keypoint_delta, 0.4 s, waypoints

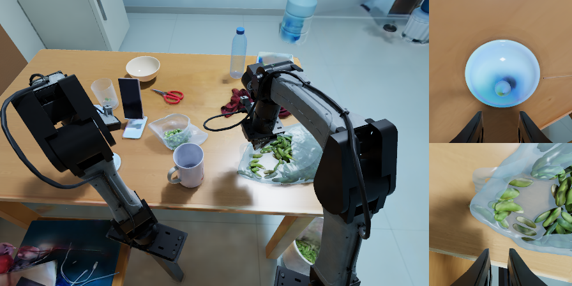R 127 560 410, 0 100 2, 96 0 28, 17. L -365 608 427, 0 100 0, 70 0 -71, 31. Camera 698, 0 80 60, 100 0 0

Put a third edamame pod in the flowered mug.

R587525517503499513496500482 L500500500503500497497500503
